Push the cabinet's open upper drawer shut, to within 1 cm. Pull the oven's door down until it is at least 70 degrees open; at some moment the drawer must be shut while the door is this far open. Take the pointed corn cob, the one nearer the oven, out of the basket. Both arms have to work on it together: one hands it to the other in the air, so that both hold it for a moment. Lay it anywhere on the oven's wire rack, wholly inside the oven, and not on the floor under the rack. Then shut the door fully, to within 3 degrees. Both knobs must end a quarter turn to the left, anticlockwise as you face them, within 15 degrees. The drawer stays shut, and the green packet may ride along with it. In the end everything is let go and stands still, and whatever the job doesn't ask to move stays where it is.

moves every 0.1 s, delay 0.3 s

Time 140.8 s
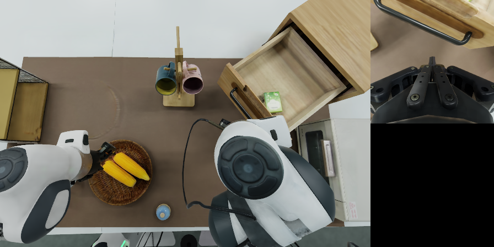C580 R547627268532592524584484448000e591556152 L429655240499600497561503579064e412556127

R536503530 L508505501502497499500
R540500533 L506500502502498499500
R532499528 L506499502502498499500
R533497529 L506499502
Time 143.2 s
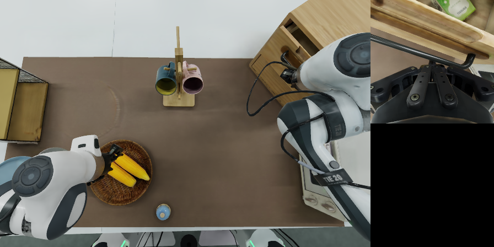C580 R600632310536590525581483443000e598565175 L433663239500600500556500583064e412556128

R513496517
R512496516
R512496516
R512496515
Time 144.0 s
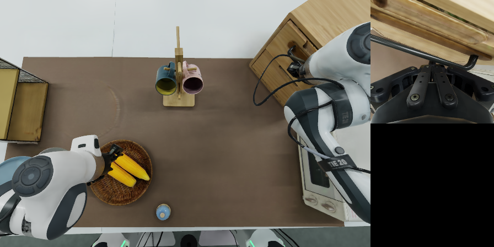C580 R606632315536590526581484444000e599568179 L433663239500600500556500583064e412556128

R505496508
R505496507
R504497505
R504497503
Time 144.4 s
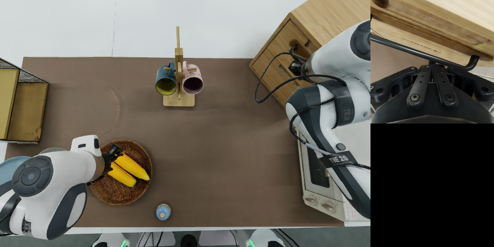C580 R607632317535590526581484444000e599569180 L433663239500600500556500583064e412556128

R504497503
R505497502
R505497502
R493496493498499494500 L509508494
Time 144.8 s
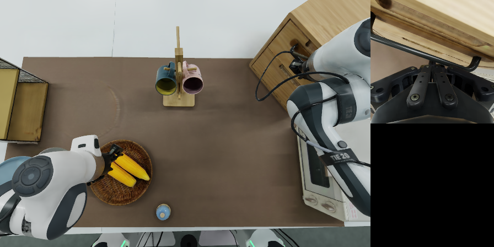C580 R607632318534590526582485445000e599570181 L433663239500600500556500583064e412556127

R482495484495499489500 L518515488
R475495477493499486500 L523519485
R467497468491499483500 L524524485
R465499463490500481500 L522526487
R471500466491501483500 L517524490
R477501461491501481540 L511528495
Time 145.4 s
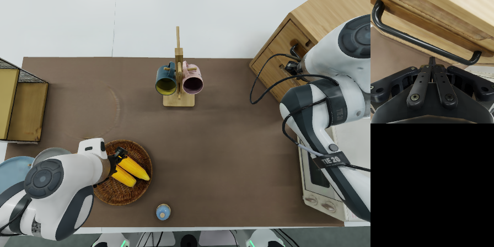C580 R604630316539589525583479448000e597570181 L436665236500600499556501583064e413556127

R484502456490501479540 L507533498
R491502464493502483540 L504526501
R499505460492502482531 L503526501
R508507454491501480518 L503525502
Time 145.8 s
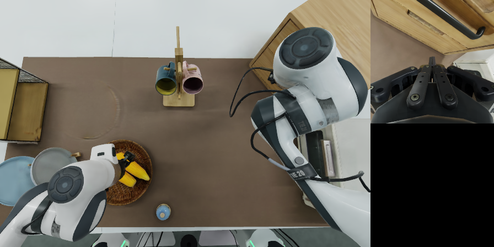C580 R593630306553583517579459455007e591570180 L442673232500600499556500583064e413556128

R511507458493501482505 L503520502
R515507454493500482500 L502519502
R520506449493500482500 L502518503
R522503448494500482500 L501517503
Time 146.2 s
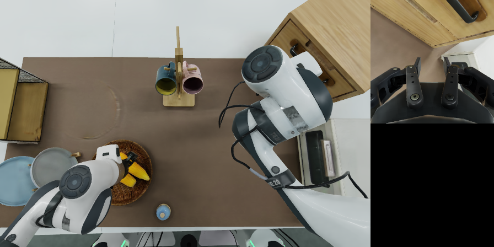C580 R591632298565575510572443460044e587570178 L442681232501600499556500583064e414556132

R524503444494499482500 L500512502
R525503441493498481500 L500508502
R524502443494498482500 L499504503
R524503442494498481500 L499503503502500502460
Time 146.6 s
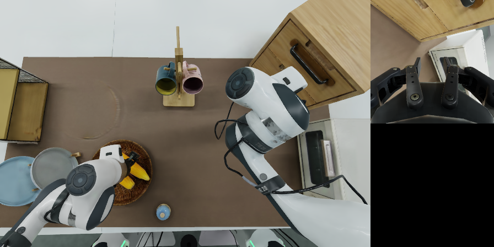C580 R595635290575566505564431466044e586569177 L443685232502600499555500583064e414557135

R525503442494497480500 L499502503502500502460
R523502445494497481500 L499502502501500502460
R524502445494497481500 L499502502501501502460
R525501444494497481500 L499503501500501502460
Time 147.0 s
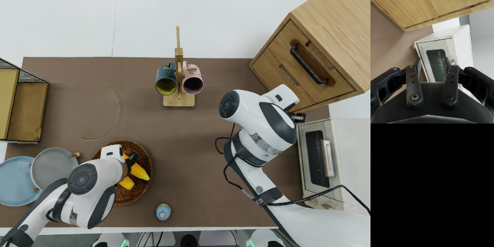C580 R602639277585553500551418475044e586566172 L443686232502600499555500583057e414557137

R523499447495496482500 L500503501500500501460
R525500447495496482500 L500502500500500500460
R526500447494495481500 L501502500
R525499451495495482500 L501502500
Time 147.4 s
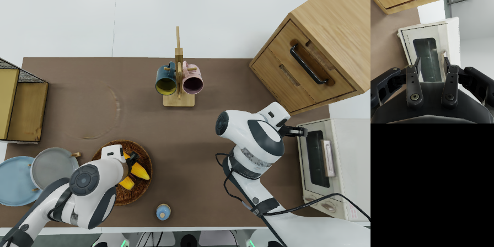C580 R608642265592538497537409484044e586564169 L442686232500600500556500583047e414557137

R529500454495494482500 L501495500
R533501457495494481500 L501488500
R532500462495494482500 L501484500
R531498470498495486500 L501469500
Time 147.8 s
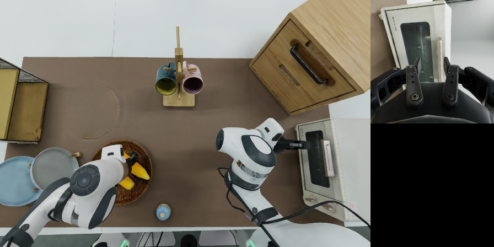C580 R615645254597523495523403494044e586563166 L442686233500600500556500583047e414557137

R529494478500495491500 L501454500
R521491485502496494500 L500456498
R519490489503496496500 L500449495
R519490490504496498500 L500446491
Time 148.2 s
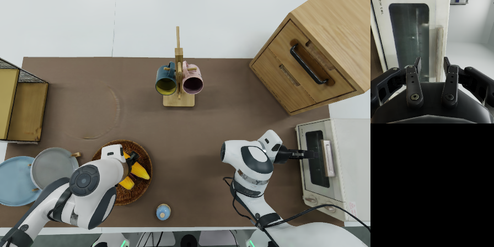C580 R624649246599509496509400502044e587563166 L443685233500600501556500583047e414557136

R519491491504496498500 L501448490
R521493491504496499500 L502446484
R521495492504495500500 L502448479498501498490
R520497493504495500500 L503451475498501498490
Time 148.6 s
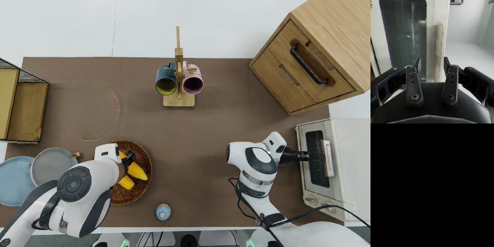C580 R629648245600506496506400503044e588562166 L442674234498600502555500583047e414556129

R514497493504495500500 L504461479498502497490
R508496493504495500500 L505466479498502497490
R504496493503495500500 L505470479498502497490
R502496493503494501500 L505472479497502496490
